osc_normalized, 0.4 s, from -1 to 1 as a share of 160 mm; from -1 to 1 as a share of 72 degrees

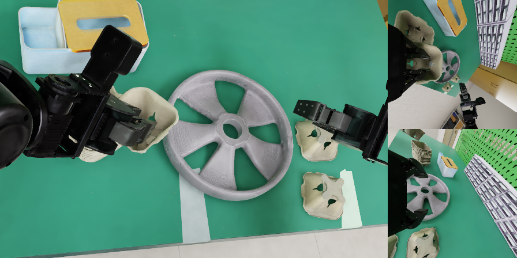R 520 -340 158, 61 43 -66, 1 -84 -54, 84. L 468 7 204, 29 -73 -62, -74 -58 34, 29. Camera 149 203 887, 39 -35 -85, -13 -93 33

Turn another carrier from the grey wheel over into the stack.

[0.025, -0.609, -0.289, -0.358, 0.013, 0.029, -0.62, -0.114, 0.038, -0.090, 0.221, -0.150, -0.118, 0.15]
